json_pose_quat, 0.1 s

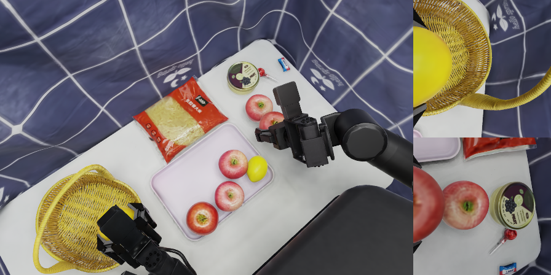R 286 -268 69, 49 -13 -86, -26 -97 0, 76. L 309 191 146, 72 26 -65, 22 -96 -14, 81. Camera 168 45 832, 25 -19 -95, -60 -80 0
{"right": {"position": [0.286, -0.268, 0.069], "rotation": [0.034, 0.956, -0.124, 0.263], "gripper": 0.076}, "left": {"position": [0.309, 0.191, 0.146], "rotation": [0.110, -0.904, -0.075, -0.405], "gripper": 0.081}}

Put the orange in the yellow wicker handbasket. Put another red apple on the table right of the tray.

{"right": {"position": [0.270, -0.285, 0.046], "rotation": [0.038, 0.957, -0.126, 0.258], "gripper": 0.060}, "left": {"position": [0.308, 0.221, 0.135], "rotation": [0.159, -0.882, -0.102, -0.431], "gripper": 0.060}}
